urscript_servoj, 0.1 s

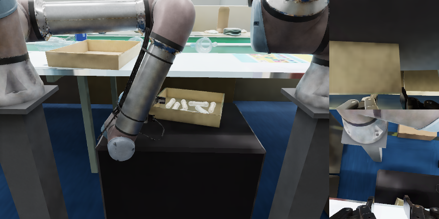R joints 81 -127 136 -94 -91 -14, 223 -291 176, -9 0 -100, -10 100 0, 52. L joints 15 -2 118 -258 -33 -33, 456 63 -175, 92 -20 -33, 21 98 0, 40. Camera -528 1 217, 91 1 -41, 2 -100 1
servoj([1.4147, -2.2160, 2.3785, -1.6322, -1.5893, -0.2438]) # right
rq_move(105) # right
servoj([0.2655, -0.0312, 2.0606, -4.5016, -0.5799, -0.5713]) # left
rq_move(139) # left

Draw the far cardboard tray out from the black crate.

servoj([1.4463, -2.2029, 2.3920, -1.6439, -1.5966, -0.2179]) # right
rq_move(103) # right
servoj([0.3339, -0.0567, 2.0291, -4.4785, -0.6741, -0.5157]) # left
